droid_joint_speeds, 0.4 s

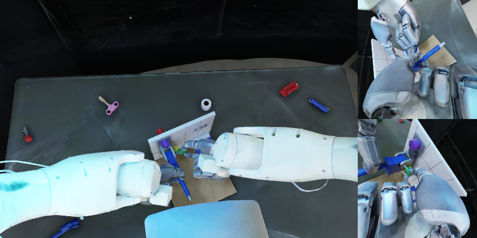R joints 112 -32 -37 110 82 -41 -9, 387 21 161, 33 86 -39, 45 22 86, 14, tips -39 -85 195, -36 -104 194, -20 -77 98, -1 -80 91, 17 -86 81. L joints 131 -35 -55 124 60 -33 -25, 312 35 163, 2 -87 -50, -29 47 -83, 10, tips -40 89 191, -41 106 191, -20 75 101, 1 78 94, 18 84 83. Camera 176 51 1037, 33 -2 -94, -6 -100 0

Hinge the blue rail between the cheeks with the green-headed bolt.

[-0.02, 0.04, 0.03, 0.00, 0.06, -0.03, 0.04, 1.00, 0.000, 0.000, 0.000, 0.000, 0.000, 0.000, 0.000, 0.000, 0.000, 0.000, 0.000, 0.000, 0.000, 0.000, 0.000, 0.00, 0.00, 0.00, 0.00, 0.00, 0.00, 0.00, 1.00, 0.000, 0.000, 0.000, 0.000, 0.000, 0.000, 0.000, 0.000, 0.000, 0.000, 0.000, 0.000, 0.000, 0.000, 0.000]
